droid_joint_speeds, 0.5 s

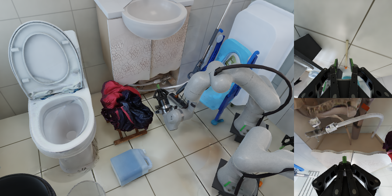R joints 25 57 4 -107 -121 68 -17, 667 -138 263, 70 -57 43, 64 77 -1, 0. L joints -12 -77 -108 -112 -66 95 19, -284 -165 112, 27 29 -92, -94 30 -19, 46. Camera 221 913 1295, 32 -62 -72, -87 -49 4

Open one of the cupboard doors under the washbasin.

[0.00, 0.00, 0.00, 0.00, 0.00, 0.00, 0.00, 1.00, 0.07, -0.02, -0.07, 0.08, 0.01, 0.02, -0.03, 0.47]
